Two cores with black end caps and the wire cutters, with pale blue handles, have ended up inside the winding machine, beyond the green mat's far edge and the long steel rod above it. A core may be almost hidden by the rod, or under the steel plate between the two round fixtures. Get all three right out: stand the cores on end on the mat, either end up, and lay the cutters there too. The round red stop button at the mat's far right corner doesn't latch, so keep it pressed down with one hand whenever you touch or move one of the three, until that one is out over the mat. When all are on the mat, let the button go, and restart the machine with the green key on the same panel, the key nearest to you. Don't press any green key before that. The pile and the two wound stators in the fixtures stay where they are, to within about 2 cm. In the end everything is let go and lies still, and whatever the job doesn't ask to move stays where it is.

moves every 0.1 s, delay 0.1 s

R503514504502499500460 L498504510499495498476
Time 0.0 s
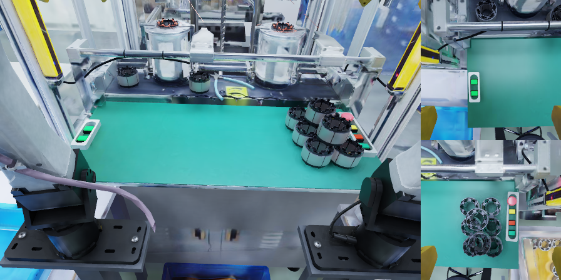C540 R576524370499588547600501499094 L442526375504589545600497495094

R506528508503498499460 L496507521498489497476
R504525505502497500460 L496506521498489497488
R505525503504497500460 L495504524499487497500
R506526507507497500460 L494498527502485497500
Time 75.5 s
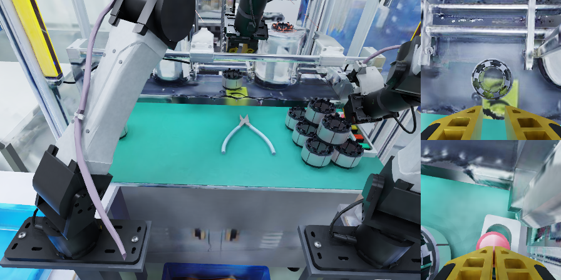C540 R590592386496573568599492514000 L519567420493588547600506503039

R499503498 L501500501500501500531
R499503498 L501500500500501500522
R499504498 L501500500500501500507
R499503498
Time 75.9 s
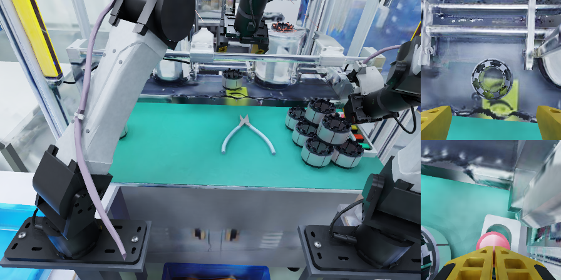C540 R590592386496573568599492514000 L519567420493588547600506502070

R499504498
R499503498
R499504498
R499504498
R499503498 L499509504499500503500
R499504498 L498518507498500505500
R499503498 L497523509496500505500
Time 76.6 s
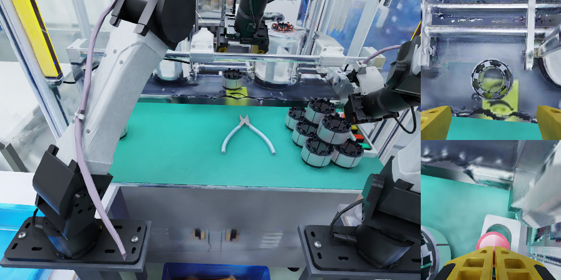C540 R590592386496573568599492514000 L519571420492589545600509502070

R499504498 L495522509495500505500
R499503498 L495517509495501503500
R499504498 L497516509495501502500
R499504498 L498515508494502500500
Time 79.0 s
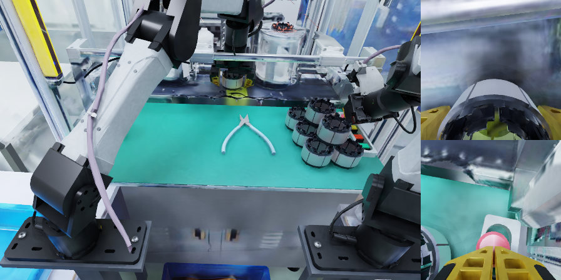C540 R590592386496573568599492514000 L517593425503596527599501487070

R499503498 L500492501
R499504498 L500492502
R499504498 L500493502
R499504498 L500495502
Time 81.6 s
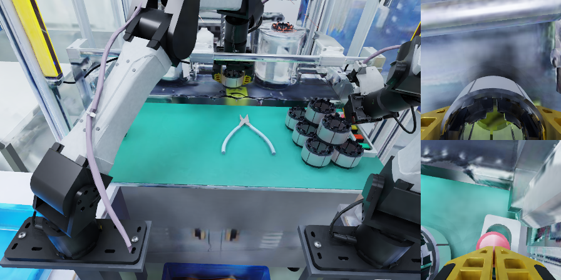C540 R590592386496573569599492514000 L518590426504596528599500486059

R499504498 L499503500
R499503498 L499503499
R499504498 L499503499
R499503498 L499503498
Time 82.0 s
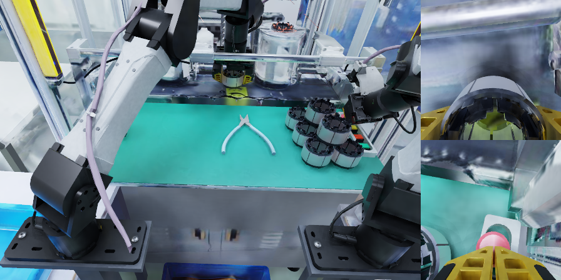C540 R590592386496573569599492514000 L518590426504596529599500487059

R499503498 L499503498
R499503498 L499503498
R499503498 L499503498
R499503498 L499497497500498503490
R499504498 L499491496501495506490
R499504498 L500484496503493508490
R499504498 L505476501507492508490
R499504498 L508473500509492507490
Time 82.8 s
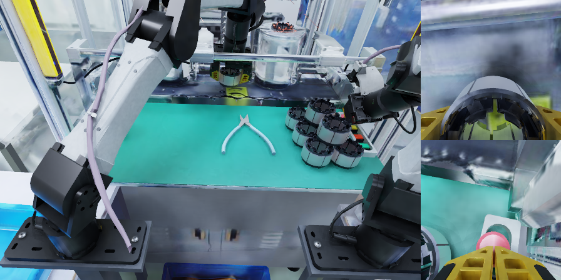C540 R590592386496573569599492514000 L515586425495596529599508492059

R499503498 L507474499510492506490
R499504498 L504476498510493504490
R499503498 L501475497510494502490
R499504498 L500470495510495500490
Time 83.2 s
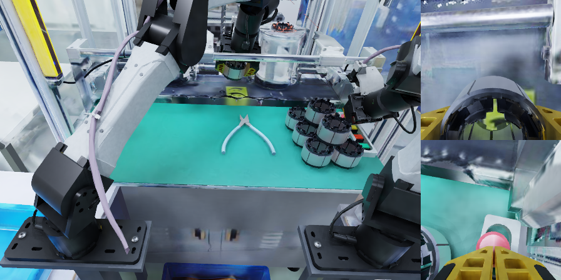C540 R590592386496573569599492514000 L518583423488593536599514498059

R499504498 L501459493511496498490
R499504498 L504446492515497498490
R499504498 L506440490516497498490
R499504498 L506438489511500498490
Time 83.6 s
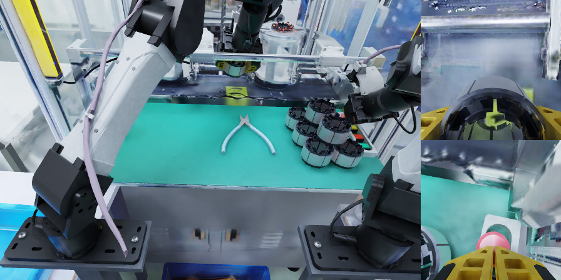C540 R590592386496573569599492514000 L518575422487589544599513502059

R499504498 L507438490506503497490
R499504498 L505430490507504496490
R499504498 L509422491511504495490
R499504498 L506429477510505496490
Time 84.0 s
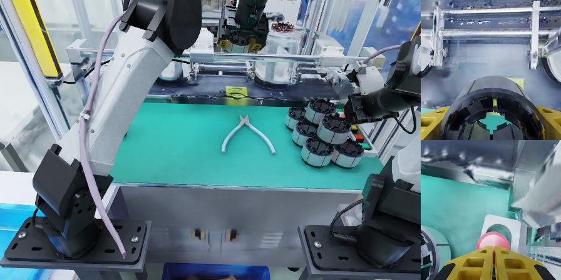C540 R590592386496573569599492514000 L518555418490587549599511501059

R499504498 L505434468510505496490
R499504498 L498456459507504498490
R499504498 L491467455506503498490
R499504498 L489475465505501498490
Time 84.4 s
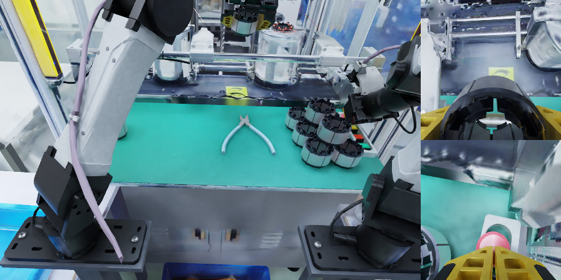C540 R590592386496573569599492514000 L519545407495585553600508496059

R499504498 L486488467503499498490
R499504498 L486499468503497497490
R499504498 L484506463501497498490
R499504498 L484508464500498497490
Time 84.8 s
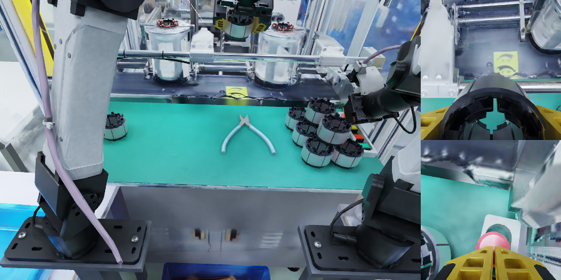C540 R590592386496573569599492514000 L514547397496585553600508496059

R499504498 L484509467500499497490
R499504498 L482513468499499497490
R499504498 L489508477500500497490
R499504498 L490512479499501496490
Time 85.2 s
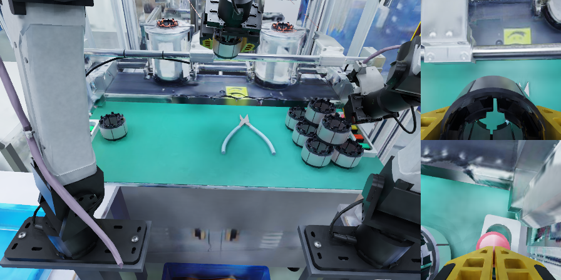C540 R590592386496573569599492514000 L507553387496586551600507497059

R499504498 L490518480498502496490
R499503498 L485525475496502497490
R499504498 L490516482497502498490
R499504498 L489517485496502497490
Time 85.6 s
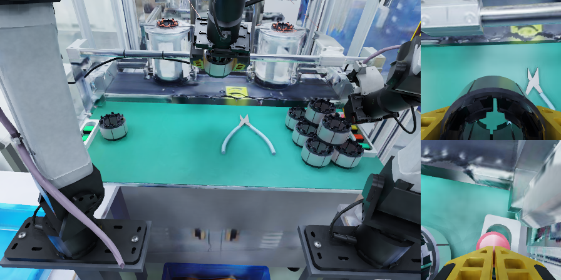C540 R590592386496573569599492514000 L503562381497588548600506495059

R499504498 L488521487496503497490
R499504498 L482529484494503498490
R499504498 L486520487495503498490
R499504498 L488521490495504498490
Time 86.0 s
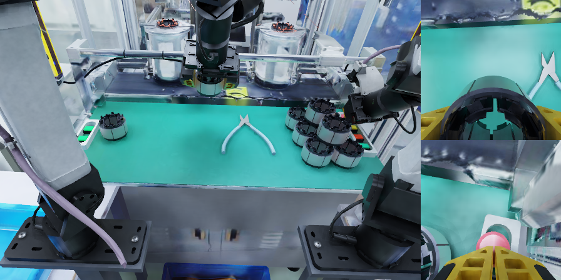C540 R590592386496573569599492514000 L498572377498590543600504494059

R499503498 L489524493495504497490
R499504498 L485532492493504497490
R499503498 L489524491494504498490
R499504498 L492523494493505498490
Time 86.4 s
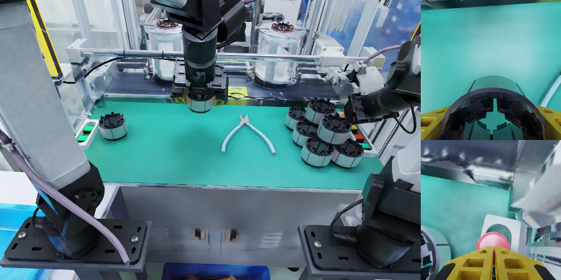C540 R590592386496573569599492514000 L493581376500593537600503493059

R499504498 L495522497494506498490
R499503498 L493526498493505499490
R499504498 L492528496491505500490
R499503498 L494526495491505500490
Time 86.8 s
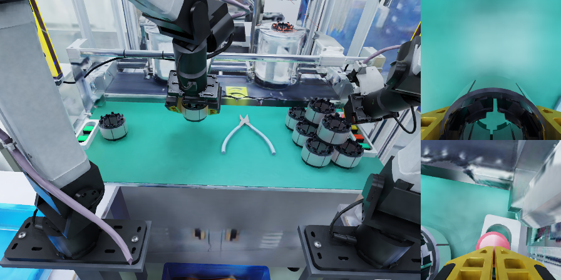C540 R590592386496573569599492514000 L491587377502594533599501490059

R499504498 L497522496494504500490
R499504498 L500518496495504499490
R499504498 L500517496496503500490
R499503498 L499516495496502500490
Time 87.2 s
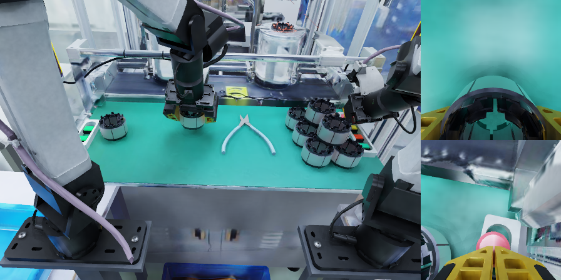C540 R590592386496573569599492514000 L491591377503595531599501488059

R499504498 L498516496496502500490
R499504498 L498516496496502500490
R499504498 L498515496496501500490
R499504498 L499512495496501500490
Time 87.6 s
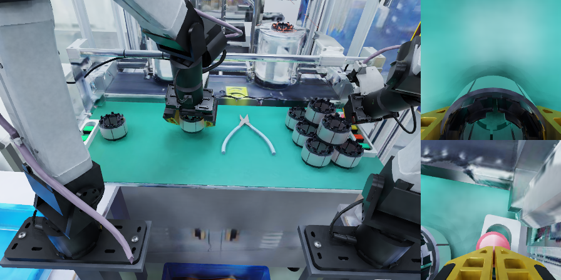C540 R590592386496573569599492514000 L490594377503595531599501487059

R499504498 L499509495496501499490
R499504498 L499507496497501499490
R499504498 L499507496497501499490
R499504498 L499506496497501500490
